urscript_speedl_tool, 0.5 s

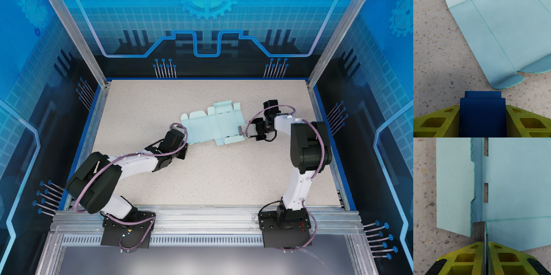R 199 927 554, -48 84 28, -21 -41 89, 3. L -119 889 468, 19 73 65, 97 -1 -26, 31. Camera 954, 0 87 49, 100 0 0

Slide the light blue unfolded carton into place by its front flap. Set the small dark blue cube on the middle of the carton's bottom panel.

speedl(in_tool([0.002, 0.002, -0.001, 0.00, 0.00, 0.00]), a=5) # right
rq_move(255) # right
speedl(in_tool([0.028, 0.000, -0.033, 0.02, -0.01, -0.01]), a=5) # left
rq_move(197) # left
